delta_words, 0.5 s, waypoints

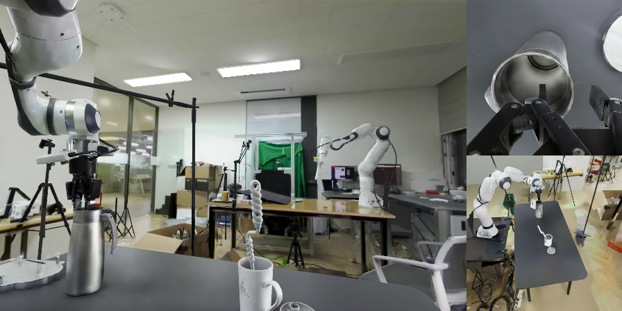R -464 122 715, 8 100 -4, -91 9 41, 52. Camera 344, 0 -8 100, 100 -1 0

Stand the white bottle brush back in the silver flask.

R right 50 up 70 near 30 tipaway 0
